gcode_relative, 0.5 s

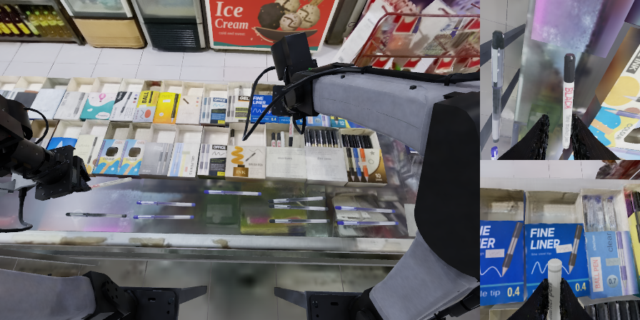R 459 -120 84, 58 -15 -80, -10 -99 11, 11. L 244 366 48, 6 -7 -100, 97 26 4, 21. Camera 57 7 558, 45 1 -89, 2 -100 0

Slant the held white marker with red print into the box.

T1 G91 G1 X0.0 Y0.3 Z-2.2 A0.1 B0.0 C-0.1 S0.5
T2 G91 G1 X0.2 Y0.8 Z0.0 A0.2 B0.0 C0.0 S21.9
